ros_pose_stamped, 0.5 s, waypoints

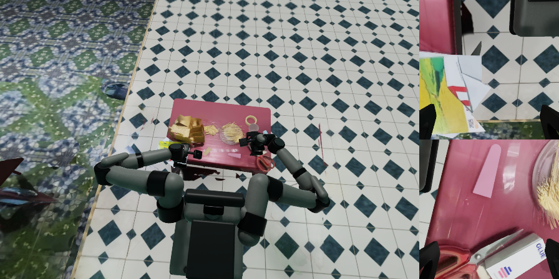R 409 -198 130, 6 30 -95, 96 25 14, 89. L 305 176 129, 0 1 -100, -100 3 0, 89. Camera -152 16 1259, 47 1 -88, 6 -100 2
right_pose: {position: {x: 0.4091, y: -0.1975, z: 0.1298}, orientation: {x: -0.597, y: -0.787, z: -0.139, w: 0.067}}
right_gripper: {position: 0.0895}
left_pose: {position: {x: 0.3046, y: 0.1758, z: 0.1288}, orientation: {x: -0.696, y: 0.718, z: 0.003, w: 0.001}}
left_gripper: {position: 0.0891}

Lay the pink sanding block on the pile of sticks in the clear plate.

right_pose: {position: {x: 0.4134, y: -0.1421, z: 0.0480}, orientation: {x: -0.720, y: -0.686, z: -0.081, w: 0.072}}
right_gripper: {position: 0.0893}
left_pose: {position: {x: 0.3028, y: 0.1753, z: 0.1279}, orientation: {x: -0.696, y: 0.718, z: 0.003, w: 0.001}}
